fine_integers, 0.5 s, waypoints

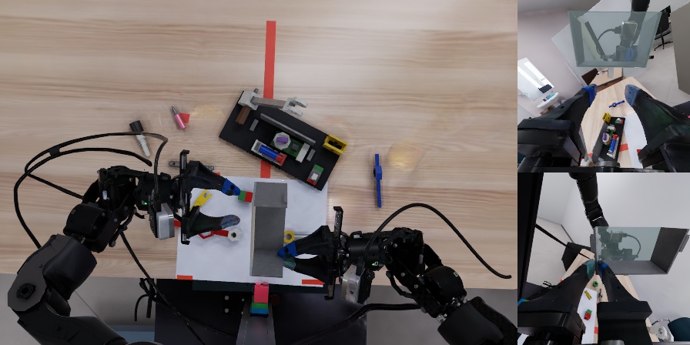R 158 -19 287, -8 99 13, 87 0 50, 3. L 233 56 275, -10 -98 16, -87 1 -50, 45. Camera 222 20 1209, 7 0 -100, 4 -100 0
15772,-1899,28661,-7759,-14791,-16077,289,23334,5630,27540,7389,-14595,16125,4514

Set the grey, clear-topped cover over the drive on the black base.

15765,-1874,28791,-7729,-14748,-16114,0,23078,3578,27756,7400,-14515,16237,1958
